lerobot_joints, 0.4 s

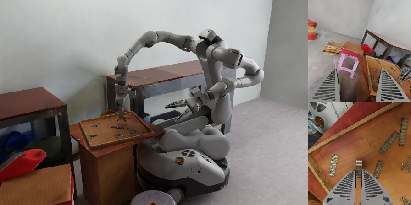R joints 38 -11 -145 -65 21 28 51, 574 -116 78, 4 -4 -100, 39 92 -2, 17. L joints 142 -16 -9 -168 -18 30 -12, 357 248 211, 94 -3 -35, 9 -94 32, 119. Camera 966 1623 830, -32 -88 -34, -94 34 0
{"right_j1.pos": 38.2, "right_j2.pos": -10.5, "right_j3.pos": -145.3, "right_j4.pos": -64.7, "right_j5.pos": 20.9, "right_j6.pos": 27.8, "right_j7.pos": 50.6, "right_grip.pos": 14, "left_j1.pos": 141.6, "left_j2.pos": -16.4, "left_j3.pos": -9.2, "left_j4.pos": -167.7, "left_j5.pos": -17.8, "left_j6.pos": 30.0, "left_j7.pos": -11.8, "left_grip.pos": 99}

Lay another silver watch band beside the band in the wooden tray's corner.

{"right_j1.pos": 38.7, "right_j2.pos": -10.6, "right_j3.pos": -145.3, "right_j4.pos": -65.0, "right_j5.pos": 21.0, "right_j6.pos": 27.5, "right_j7.pos": 50.8, "right_grip.pos": 9, "left_j1.pos": 141.6, "left_j2.pos": -16.4, "left_j3.pos": -9.2, "left_j4.pos": -167.7, "left_j5.pos": -17.8, "left_j6.pos": 30.0, "left_j7.pos": -11.8, "left_grip.pos": 99}
